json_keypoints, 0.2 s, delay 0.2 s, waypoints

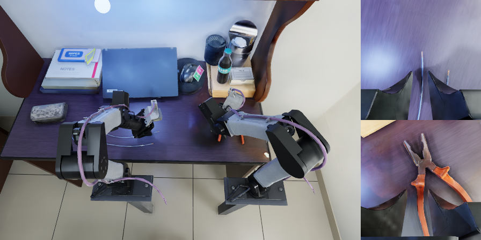R 279 -148 33, 66 -35 -66, -47 -88 0, 36. L 229 171 25, 21 -65 -73, -95 -30 -1, 27. Camera -162 29 858, 47 1 -88, 3 -100 0
{"right": {"points": [200.0, -105.7, 111.8, 292.6, -123.4, 32.6, 266.4, -172.6, 32.5]}, "left": {"points": [203.2, 249.1, 111.8, 206.3, 163.7, 24.4, 250.7, 177.6, 24.8]}}

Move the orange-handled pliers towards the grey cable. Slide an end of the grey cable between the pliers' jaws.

{"right": {"points": [201.3, -107.9, 106.9, 292.3, -125.9, 25.9, 266.3, -174.4, 26.3]}, "left": {"points": [201.9, 250.2, 106.2, 204.3, 165.1, 18.5, 248.3, 180.1, 17.6]}}
